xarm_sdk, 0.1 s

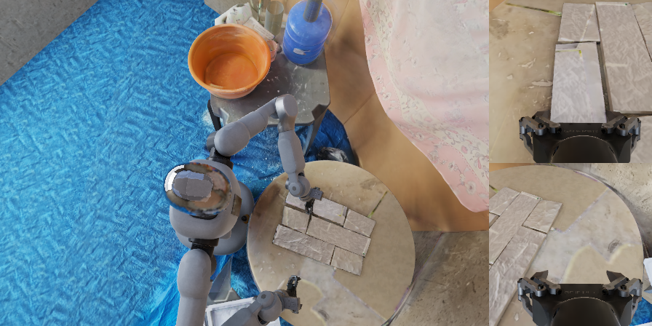R 429 -294 192, 57 9 -82, 17 -99 1, 102. L 482 116 56, 50 -11 -86, -22 -98 0, 101. Camera 133 -81 1532, -4 23 -97, 98 18 0
right.set_servo_cartesian([429.5, -294.2, 192.3, 179.6, -35.2, 10.1])
right.set_gripper_position(850)
left.set_servo_cartesian([482.2, 116.4, 56.5, 179.8, -30.7, -12.3])
left.set_gripper_position(844)

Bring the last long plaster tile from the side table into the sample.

left.set_servo_cartesian([482.6, 116.0, 56.2, 177.3, -30.0, -11.1])
left.set_gripper_position(850)
